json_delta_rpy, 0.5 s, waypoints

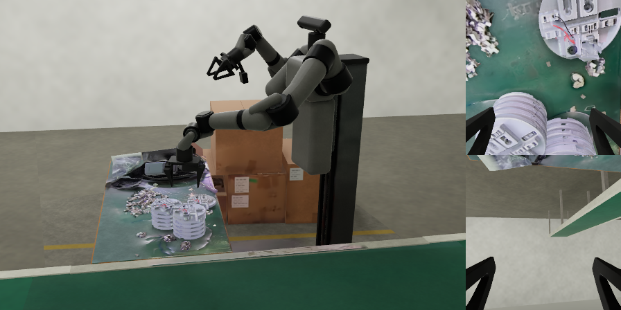R 280 -267 422, 80 -2 -60, 5 100 3, 89. L 478 14 111, 2 0 -100, -90 44 -1, 88. Camera 920 1698 850, -32 -88 -34, -94 35 0

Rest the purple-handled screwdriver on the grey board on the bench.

{"left": {"position": {"x": 86.2, "y": 59.9, "z": 13.6}, "rotation": {"roll": -0.1, "pitch": 0.3, "yaw": 16.0}, "grip": 1.00}}
